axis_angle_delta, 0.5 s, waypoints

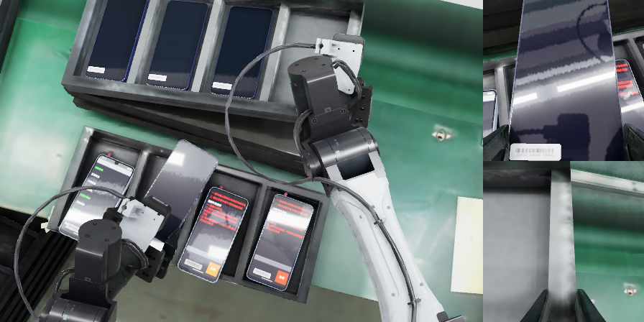R 445 -216 263, 68 -37 -64, -31 -93 21, 19. L 269 104 159, 59 -41 -69, -58 -82 -1, 77. Camera 115 -22 1134, 24 -3 -97, -11 -99 0

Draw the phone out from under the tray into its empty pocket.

right position: 0.0 0.0 0.0; gripper: 0.0
left position: 0.0 -0.2 0.4; rotation: -0.64 -0.44 -0.63 0.9; gripper: 3.6
